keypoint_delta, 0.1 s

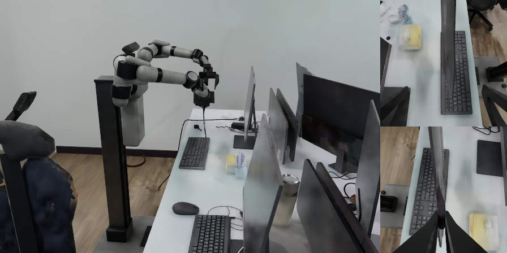R 72 496 1666, 4 73 68, 100 -2 -4, 9. L 99 460 1925, -7 71 -70, -99 1 11, 89. Camera 822, 0 34 94, 100 0 0

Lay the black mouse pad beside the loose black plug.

R497498514518494507501495505 L500500500495500500504500499
